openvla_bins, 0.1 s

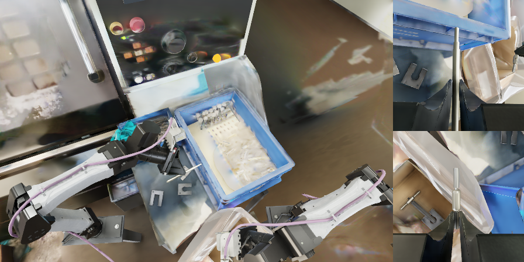R 120 335 739, -65 17 74, -1 -98 21, 7. L -48 136 784, 84 26 48, 38 37 -85, 9. Camera 1068, 0 -46 -89

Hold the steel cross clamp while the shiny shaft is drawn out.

131 131 130 127 130 118 0 140 121 128 131 126 130 0
